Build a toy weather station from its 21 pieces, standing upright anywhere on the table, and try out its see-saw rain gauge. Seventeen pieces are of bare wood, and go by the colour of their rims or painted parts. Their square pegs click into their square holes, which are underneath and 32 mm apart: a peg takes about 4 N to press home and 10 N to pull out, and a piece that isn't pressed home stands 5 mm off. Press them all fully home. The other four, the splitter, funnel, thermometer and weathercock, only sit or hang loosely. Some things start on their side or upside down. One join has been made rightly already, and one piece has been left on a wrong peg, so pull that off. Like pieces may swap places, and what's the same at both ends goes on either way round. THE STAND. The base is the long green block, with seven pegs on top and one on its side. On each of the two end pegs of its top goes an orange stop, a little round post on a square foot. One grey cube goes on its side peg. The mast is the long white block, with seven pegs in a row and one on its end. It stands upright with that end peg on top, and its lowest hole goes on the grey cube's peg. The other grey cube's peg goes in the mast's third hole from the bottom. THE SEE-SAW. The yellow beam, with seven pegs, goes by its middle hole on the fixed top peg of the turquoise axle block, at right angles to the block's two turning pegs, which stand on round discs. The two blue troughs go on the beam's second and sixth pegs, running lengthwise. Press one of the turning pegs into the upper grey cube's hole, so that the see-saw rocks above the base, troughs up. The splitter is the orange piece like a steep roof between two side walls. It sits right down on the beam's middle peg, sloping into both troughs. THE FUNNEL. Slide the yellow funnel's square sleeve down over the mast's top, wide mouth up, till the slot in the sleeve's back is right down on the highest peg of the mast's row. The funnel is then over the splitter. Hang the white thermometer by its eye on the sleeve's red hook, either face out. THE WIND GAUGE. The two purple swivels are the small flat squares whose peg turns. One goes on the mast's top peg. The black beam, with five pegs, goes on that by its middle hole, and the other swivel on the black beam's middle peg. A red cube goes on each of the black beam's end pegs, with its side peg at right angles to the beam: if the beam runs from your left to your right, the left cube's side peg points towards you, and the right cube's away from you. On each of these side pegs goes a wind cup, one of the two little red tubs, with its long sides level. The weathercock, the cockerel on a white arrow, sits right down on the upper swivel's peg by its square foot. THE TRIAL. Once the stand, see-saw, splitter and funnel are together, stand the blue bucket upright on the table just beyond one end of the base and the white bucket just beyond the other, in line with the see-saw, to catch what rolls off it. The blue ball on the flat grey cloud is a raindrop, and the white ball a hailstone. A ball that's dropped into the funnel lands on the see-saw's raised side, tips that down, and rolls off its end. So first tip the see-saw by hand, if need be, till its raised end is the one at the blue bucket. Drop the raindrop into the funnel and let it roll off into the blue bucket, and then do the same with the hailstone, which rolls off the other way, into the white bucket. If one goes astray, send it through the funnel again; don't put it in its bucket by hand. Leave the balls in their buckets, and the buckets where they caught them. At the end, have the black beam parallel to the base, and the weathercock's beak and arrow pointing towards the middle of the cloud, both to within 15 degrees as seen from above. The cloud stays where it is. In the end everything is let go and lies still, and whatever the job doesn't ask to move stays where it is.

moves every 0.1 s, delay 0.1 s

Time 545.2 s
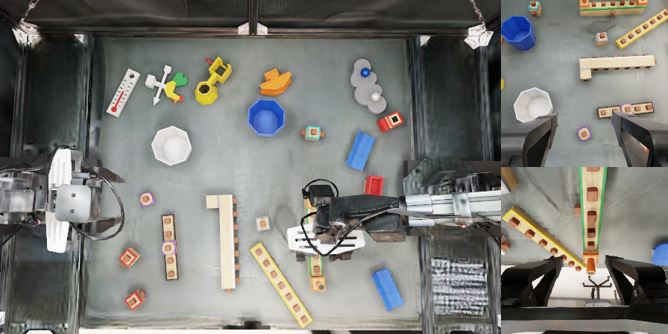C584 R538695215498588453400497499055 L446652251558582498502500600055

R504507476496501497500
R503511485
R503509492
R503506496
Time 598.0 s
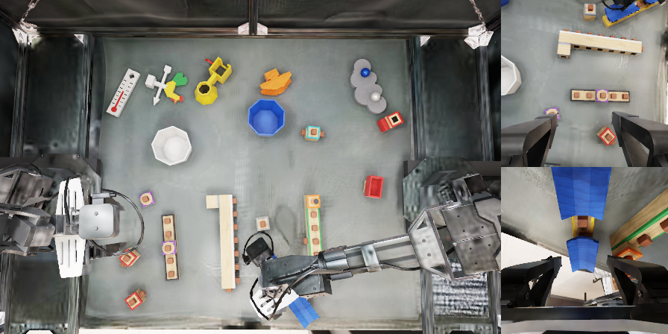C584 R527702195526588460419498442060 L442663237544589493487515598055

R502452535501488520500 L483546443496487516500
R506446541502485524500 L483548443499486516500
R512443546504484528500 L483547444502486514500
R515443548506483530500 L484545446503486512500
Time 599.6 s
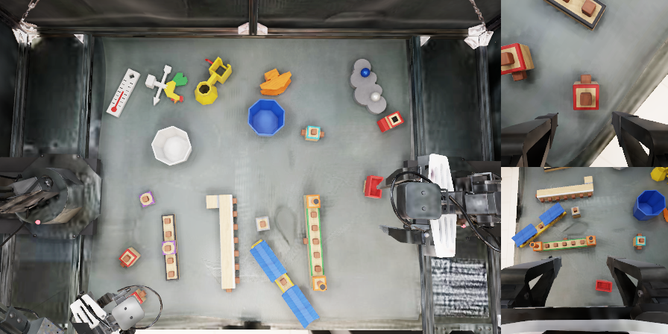C584 R559652247446584496497494400060 L429704190514598511441499581055

R501500507504498503500 L500497501
R497501504 L499498501
R495501502 L499498501
R495501501 L500498501
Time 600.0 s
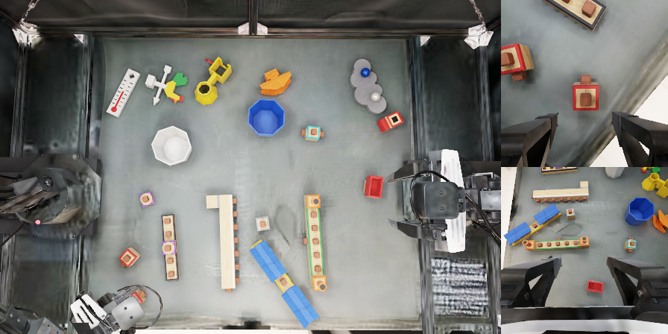C584 R561651250442581499499499400060 L429704190514598511441499581055

R495501501 L499499501
R495501501
R495502501
R497500500
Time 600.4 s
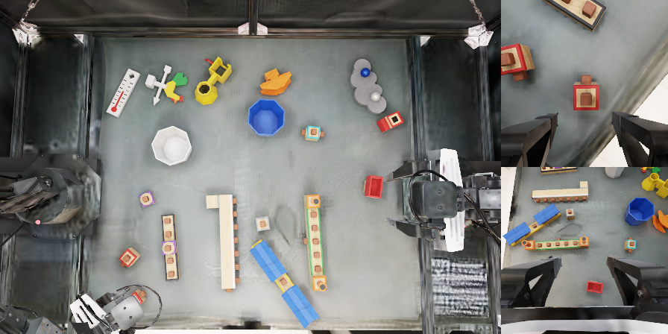C584 R560651250442582499499499400060 L429703190515598511441500581055

R498499499
R499498500
hold
R499498500
R499498500
R499498500
hold
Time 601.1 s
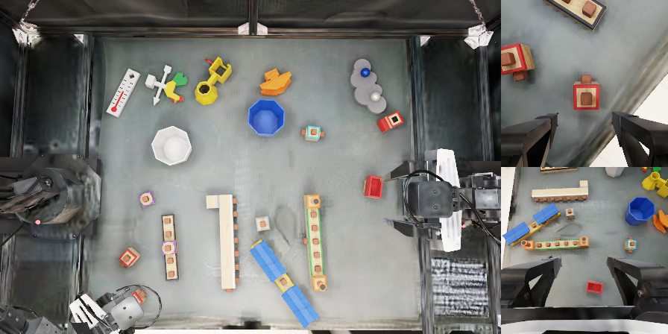C584 R560652250443582499499499400060 L429703190515598511441500581055

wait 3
L501508502
L503516502
L504524503
L505529505
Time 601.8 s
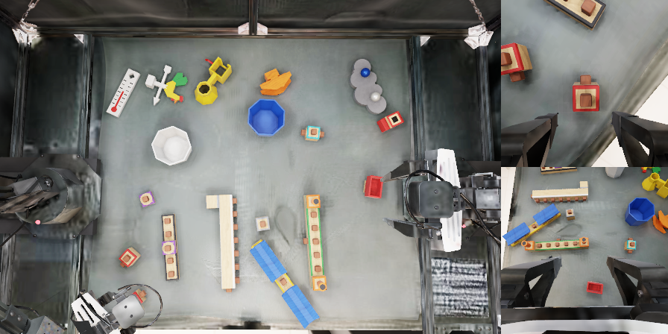C584 R560651250443582499499499400060 L429705190515598510442500581055

L505525505
L504519504
L503511503500500501462
L502507503501500501462
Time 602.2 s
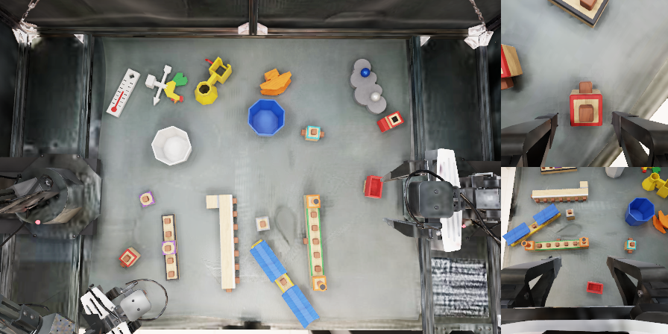C584 R560651250443582499499499400060 L430713190515598510442501581048

L502504503501499501476
L501504503501499501488
L501504503501499501488
L501504503501499501488
L502504503
L501503503
L502503502
L501503503
L501504503
L502503503
L501503503
L501503503
L502503503
L501503503
L502503503
L502503503
L501503502
R500505501499502497495 L504493499499500500490
R501508502498504495495 L506483495498500499490
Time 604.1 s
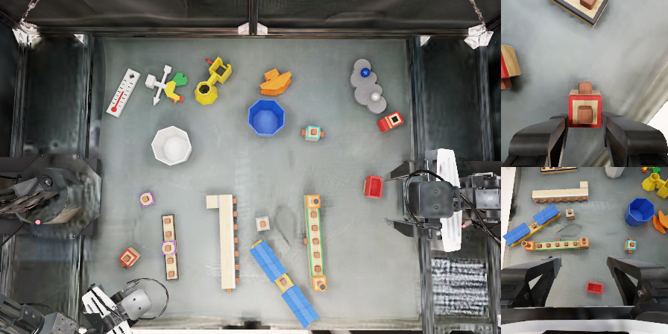C584 R559652250443582499499499400059 L430713190515598510442501581030

R504513503495509492500 L507475499
R506515505494512491500 L506469500497500499490
R509518507491516490500 L508470513496501501490
R511522508489519488500 L509472524496502503490
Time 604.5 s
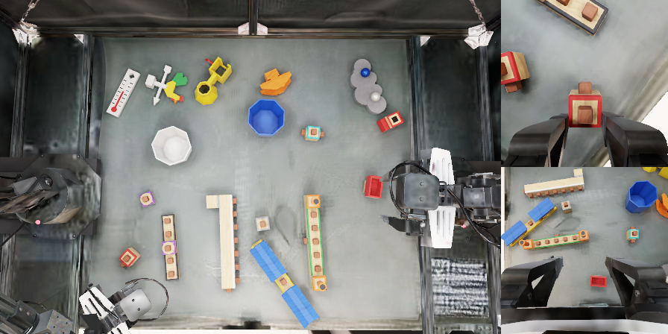C584 R560655251450587500489494401056 L431707192514599509442501582030

R514527510487523486500 L514469536494503504490
R516531509486525484500 L517465542492503504490
R516532509485526484500 L520459546489504501490
R516533509485526484500 L521456548488505499490
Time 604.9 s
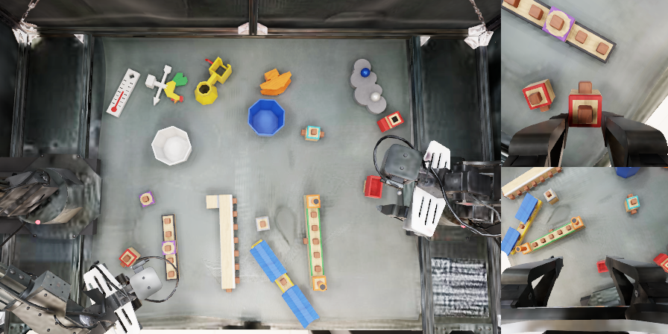C584 R564663254464593498460482410056 L437696204509600501447504585030

R517533509484526485500 L521454547487507495490
R517533508484526485500 L521455547488507493490
R516532507484527485500 L521455546489508490490
R516531506484527485500 L522454546490508487490
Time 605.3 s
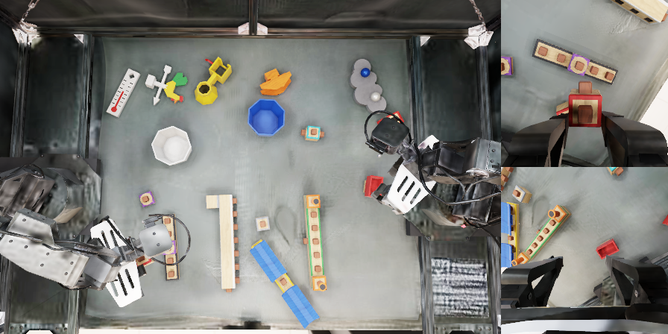C584 R568674258478597489431477432056 L444681222512598486457518589030

R517531506483527486500 L525451545492508483490
R517531506483527486500 L526450545494508480490
R517530505483527486500 L525452542497508479490
R516529504483527487500 L524455540499508479490
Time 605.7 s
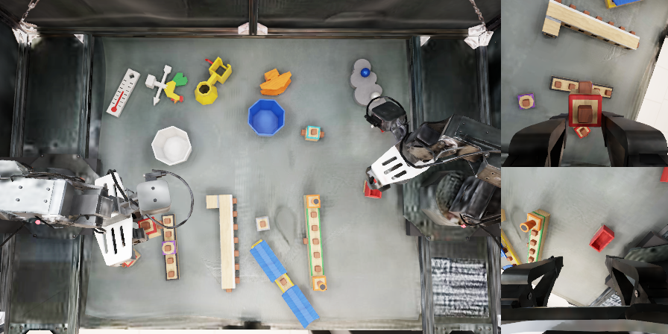C584 R572684262488596476409480463056 L451666239527593475473533591030

R515528504484526488500 L522459534501507480490
R514526503484525489500 L520463531503506481490
R513523501486522490500 L517468525503505483490
R512520501487520492500 L515471521504504485490
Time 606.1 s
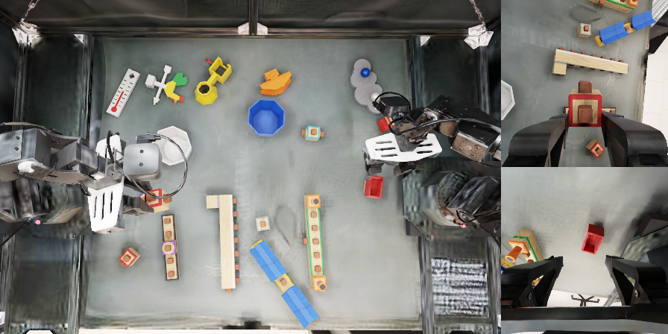C584 R576693264492592461401490495056 L458655251544586473490535593030

R510517499489516493500 L512476515503502489490
R509514498490514494500 L511480511503502491490
R507514493494509496500 L509485506502501493490
R505514490496505498500 L507489503501501495490
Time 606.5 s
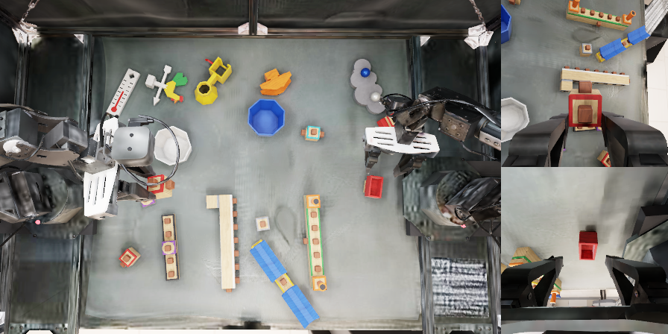C584 R578699266491587452401498515056 L460650256551582474496532595030

R504509491498502499500 L506491501500500496490
R504504492 L506491501500500497490
R505501493 L505491501
R505500493 L505492501
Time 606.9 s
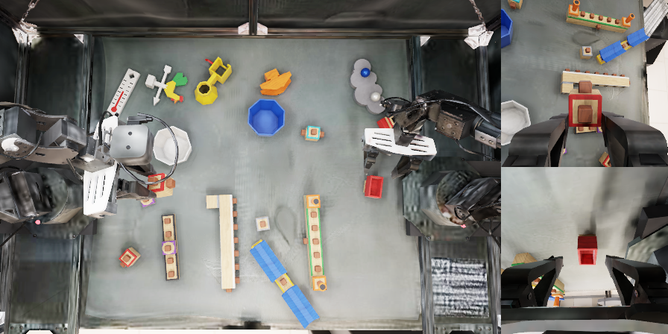C584 R578702265490587452402499518056 L461649257553581474497532595030

R504500493 L504495500
R504500493 L503497500
R503500495 L502499500
R502499497
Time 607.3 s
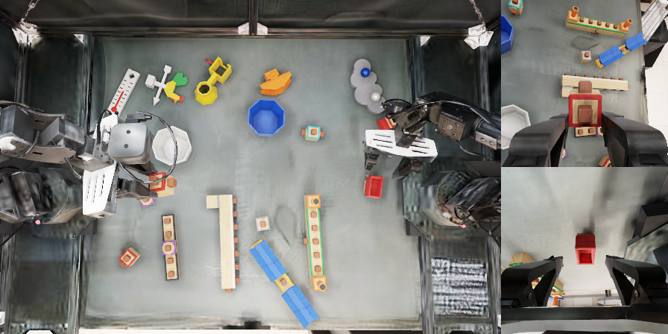C584 R579703264490587451402499518056 L461647257554580474498532595030

R501499498
hold
hold
hold
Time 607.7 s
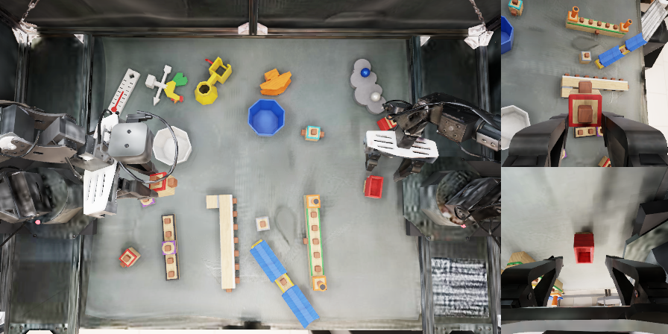C584 R579702264490586451402499518056 L462647257554580474498532595030

R500507496
R499515492
R498521488
R497524486
R498520488
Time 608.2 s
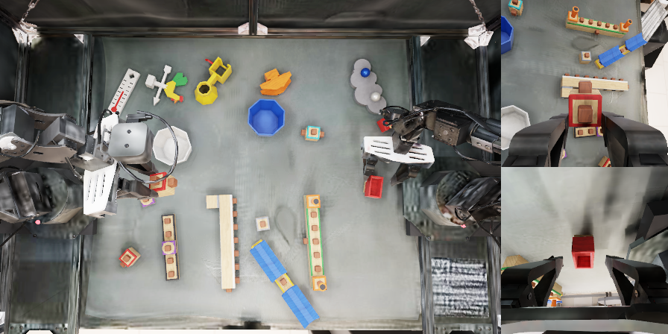C584 R579707261490586451402500519056 L462647257554580474498532595030

R498515491
R499509496500500500462
R500504498500500500462
R500502500500500500476
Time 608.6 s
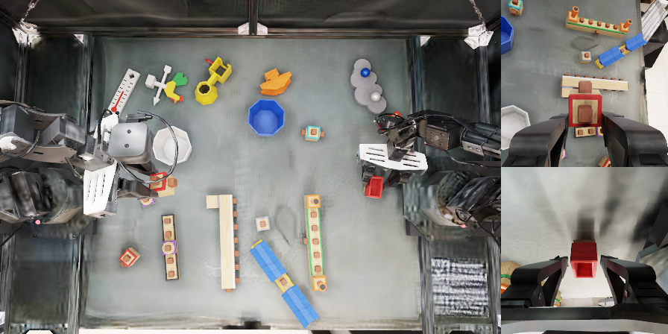C584 R578712258490587451402499519036 L462647257554580474498532595030

R500501500500499500488
R500501499500499500488
R501501499500499500488
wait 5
R497492503501500501490 L506504500499500501490
R494483507502500502490 L511509502
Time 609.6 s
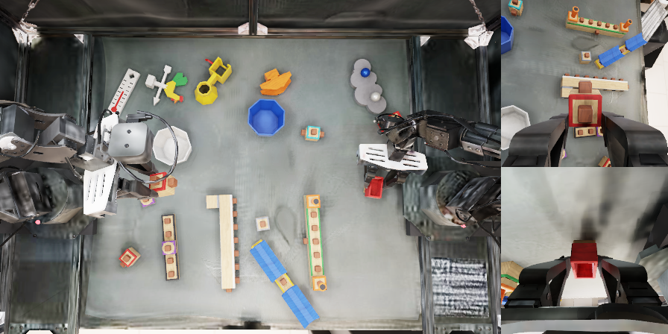C584 R578712258490587451402499518031 L462648257554580474497532595030

R489473506500500505490 L520511502
R483466506499501507490 L526511501
R471462504495501513490 L535512501
R461460503491501519490 L540513501499500498490
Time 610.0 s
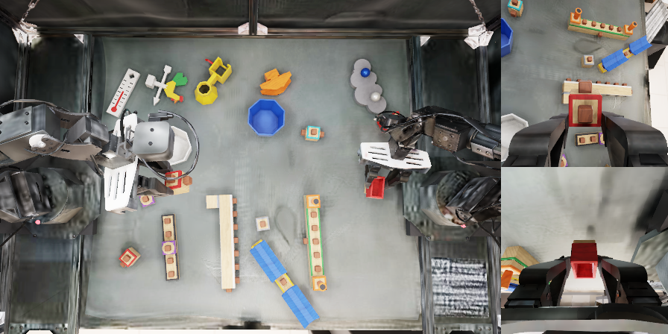C584 R575704258487585449401494516031 L469652258553581474497533594030

R448454506490501526490 L545514502
R441448510490502530490 L546515502
R437444512492503534490 L542514502
R436443513493503535490 L538512501
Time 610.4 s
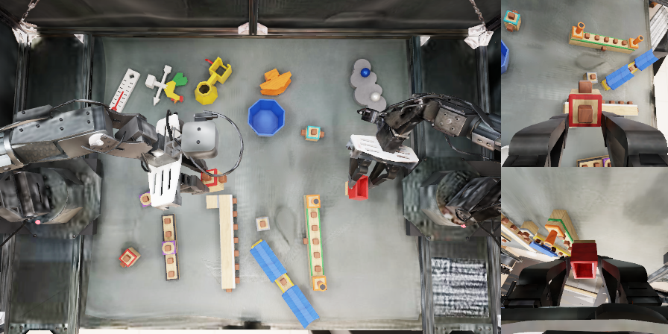C584 R559689257464570438407467517031 L484658259554580474497534594030

R436443513494504536490 L531510501
R437442512495504536490 L526508500
R441444511497504535490 L519504500
R445446509498504533490 L515501500
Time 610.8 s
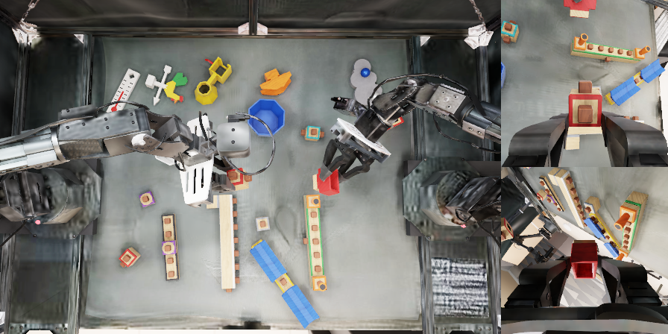C584 R538672260438545436428434523031 L494662260554580473496534594030

R451451509499505529490 L508499499
R456456508499505526490 L504498498
R461468507500504520490 L502496498
R465478505500503514490 L501496498
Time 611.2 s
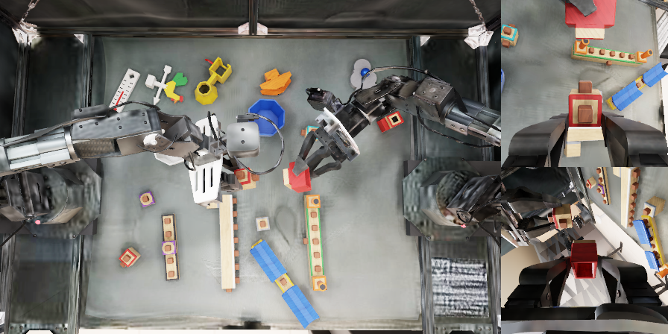C584 R522659261425522438453416527031 L497664260554580473496534594030

R472486504501502509490 L501496499
R478490504501501506490 L500497498
R487489504502501504490 L500497499
R492488505502501504490 L500497499
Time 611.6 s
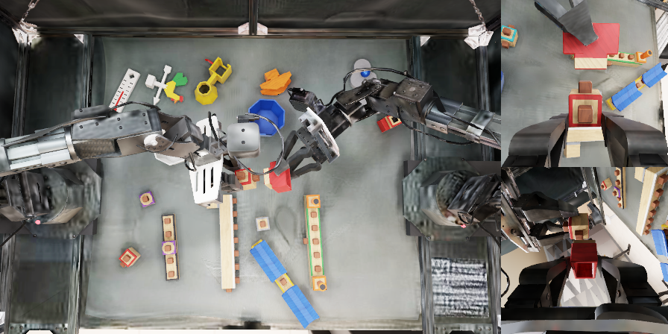C584 R514659261423516439459413529031 L497663260554580473497534594030

R495487505502501504490 L500497499
R496488505501501504490 L500497499
R497488504501501504490 L500497500
R497487504501501504490 L500498501
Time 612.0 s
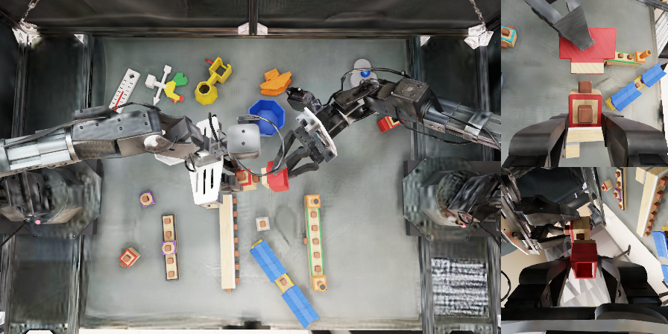C584 R513658262422516439459413529031 L497663259554580473497534594030

R498489503501500503490 L500498501
R499492502
R500495501
R500498501
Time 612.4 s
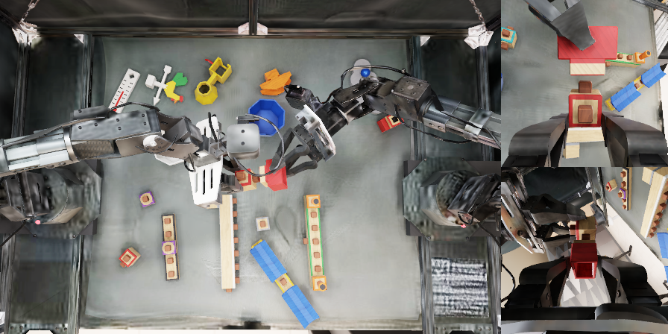C584 R512656262422515439461412528031 L497663259554580473497533594030

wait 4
R500501501
R499503501
R499504501499501500490
R499505501
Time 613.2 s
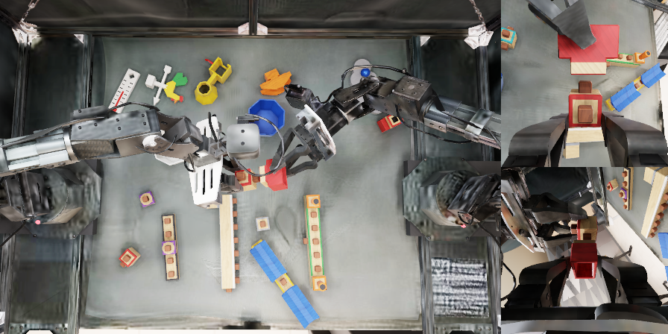C584 R512656262422514439462412528031 L497663259554580473497533594030

R498506501
R498507500
R498507500
R499506500
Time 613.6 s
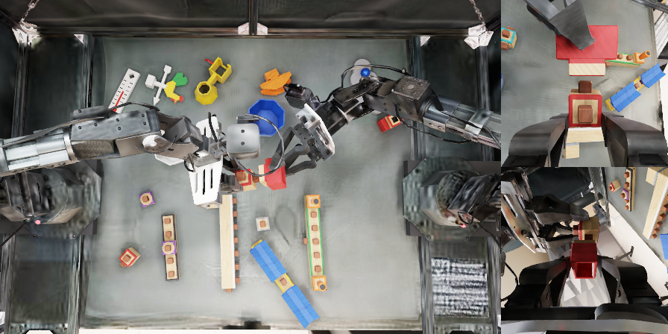C584 R512656263421513440463412529031 L497663259554580473497533594030

R499506500
R499505500
R499505500
R499504500
R500503500
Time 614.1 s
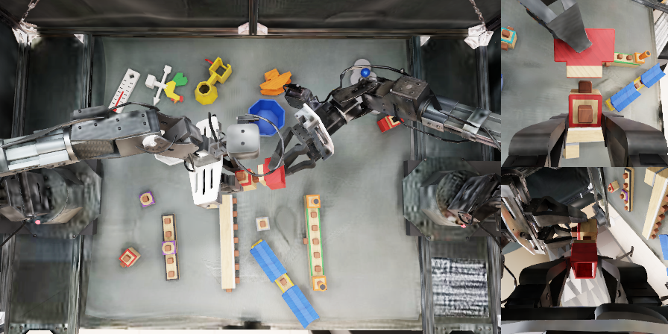C584 R511656263421514440463412529031 L497663259554580473497533594030

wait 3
R500501498
R500502497
R499503496
R497504496
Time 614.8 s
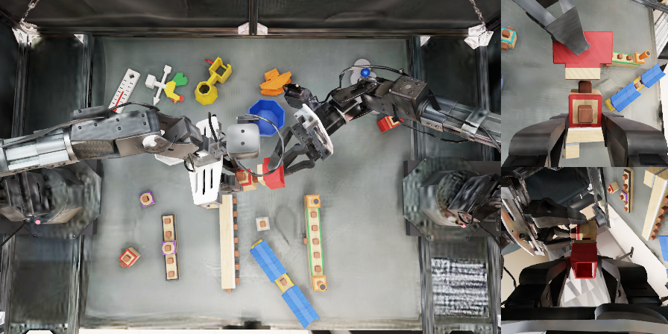C584 R511657263421514440463412529031 L497663259554579473497533594030

R497504497
R497503497
R496502497
R496501497
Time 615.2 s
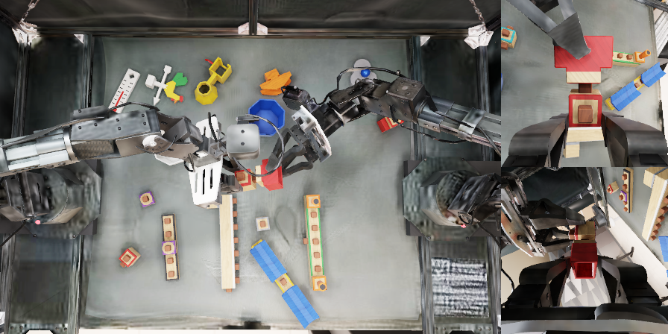C584 R510658262421514440462412530031 L497663259554580473498533594030

R497502497
R496501497
R497501497
R497501497
R497501497
R497501497
R497501497
R497501497 L501498500
R497501498
R497501497
R497501497 L501498500
R497501497
R497501497
R501506495497500497490
R505510493493500496490
R503503494499499498490
R500496496507496501490
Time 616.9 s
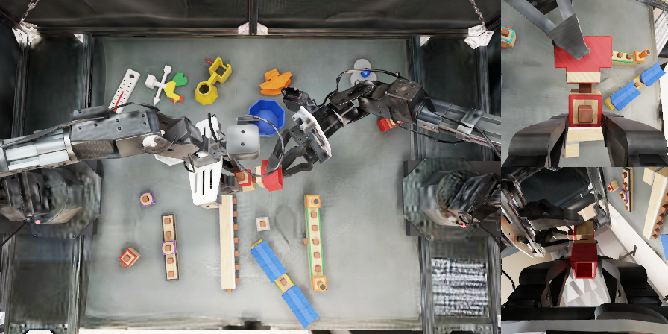C584 R510658262421512440462413532030 L497663259554580473498533594030

R500500495502498498490
R500503495493501497490
R498497496496501499490
R497491497501499501490
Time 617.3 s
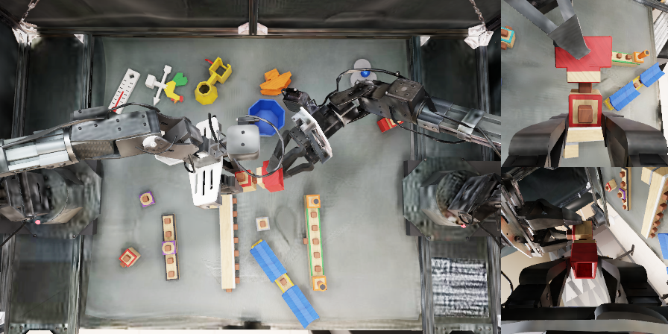C584 R511658262421513440461413531030 L497663259554580473498534594030

R497494497
R496498498501499500490
R497499497
R497498497
